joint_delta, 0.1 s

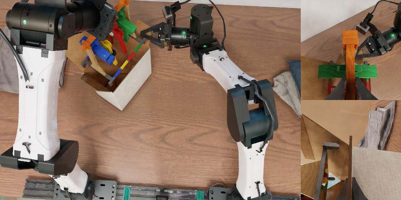R joints 21 133 96 21 -66 66, 483 87 208, 6 99 -11, 17 -12 -98, 3. L joints -6 105 135 -79 19 19, 415 154 403, 59 -37 -71, -53 -85 0, 8. Camera 48 39 921, 29 2 -96, 6 -100 0

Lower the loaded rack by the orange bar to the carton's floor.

R500500500500500500497 L499492494505502500492
